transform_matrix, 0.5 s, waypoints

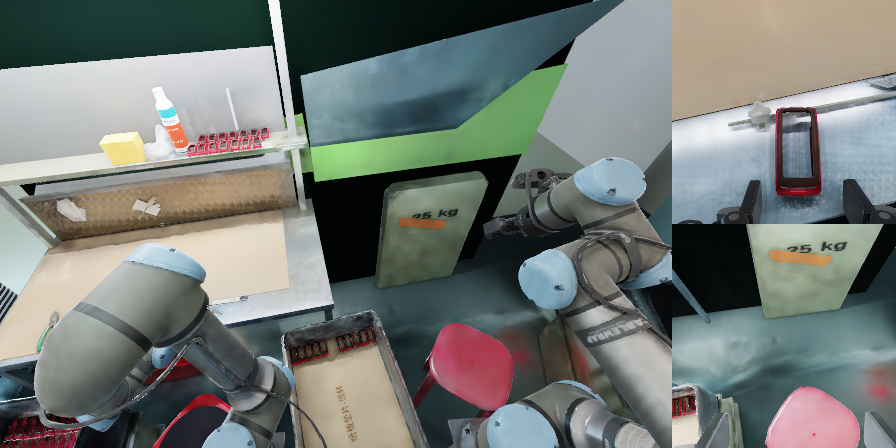R 380 -365 427, 49 -1 -87, -1 -100 1, 88. L 409 619 23, 50 -4 -87, -8 -100 0, 58. Camera -110 67 987, 71 -2 -71, -6 -100 -3
right matrix: 0.874 -0.010 0.485 0.380 -0.004 -1.000 -0.013 -0.365 0.485 0.010 -0.874 0.427; gripper: 0.088
left matrix: 0.864 -0.079 0.498 0.409 -0.069 -0.997 -0.040 0.619 0.500 0.000 -0.866 0.023; gripper: 0.058

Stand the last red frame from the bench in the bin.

left matrix: 0.864 -0.079 0.498 0.413 -0.068 -0.997 -0.039 0.619 0.500 0.000 -0.866 0.017; gripper: 0.012
